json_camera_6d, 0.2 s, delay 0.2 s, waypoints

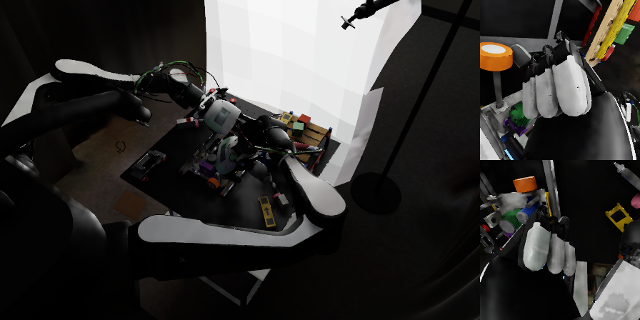R 33 52 1045, 31 82 48, 82 2 -57, 79, tips 33 122 72, 35 19 80, 23 74 6, 39 72 -7, 54 70 -19. L -40 -84 1201, -5 69 72, 83 43 -35, 32, tips 36 -102 74, 36 -44 77, 19 -74 13, 34 -73 -1, 49 -73 -14. Camera 899, 0 -64 -77
{"right": {"position": [0.033, 0.052, 1.045], "rotation": [0.476, -0.567, 0.672, 0.823, 0.018, -0.567], "gripper": 0.079, "thumb": [0.033, 0.122, 0.072], "index": [0.035, 0.019, 0.080], "middle": [0.023, 0.074, 0.006], "ring": [0.039, 0.072, -0.007], "little": [0.054, 0.070, -0.019]}, "left": {"position": [-0.040, -0.084, 1.201], "rotation": [0.552, -0.582, 0.597, 0.832, 0.430, -0.350], "gripper": 0.032, "thumb": [0.036, -0.102, 0.074], "index": [0.036, -0.044, 0.077], "middle": [0.019, -0.074, 0.013], "ring": [0.034, -0.073, -0.001], "little": [0.049, -0.073, -0.014]}}

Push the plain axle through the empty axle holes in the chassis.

{"right": {"position": [0.033, 0.052, 1.045], "rotation": [0.478, -0.566, 0.672, 0.823, 0.021, -0.568], "gripper": 0.085, "thumb": [0.033, 0.122, 0.072], "index": [0.035, 0.019, 0.080], "middle": [0.023, 0.074, 0.006], "ring": [0.039, 0.072, -0.007], "little": [0.054, 0.070, -0.019]}, "left": {"position": [-0.047, -0.075, 1.194], "rotation": [0.555, -0.574, 0.601, 0.829, 0.439, -0.346], "gripper": 0.000, "thumb": [0.036, -0.103, 0.074], "index": [0.036, -0.044, 0.077], "middle": [0.019, -0.074, 0.013], "ring": [0.034, -0.073, -0.001], "little": [0.048, -0.073, -0.014]}}
